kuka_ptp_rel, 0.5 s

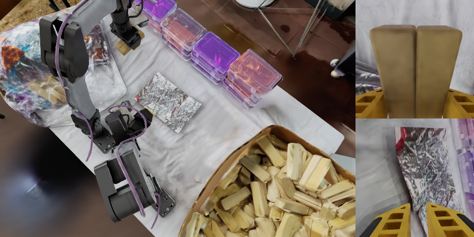R joints 70 86 16 22 39 -31, 192 69 31, 77 29 -57, 63 -21 74, 13. L joints 24 111 91 -71 0 21, 331 308 119, -1 0 -100, 5 -100 0, 49. Camera 98 -202 893, 19 19 -96, 71 -71 0

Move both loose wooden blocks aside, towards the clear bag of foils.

R: PTP_REL {A1 -0.05, A2 -9.03, A3 5.33, A4 -16.18, A5 -1.33, A6 1.22}
R: GRIP(14.2)
L: GRIP(38.9)
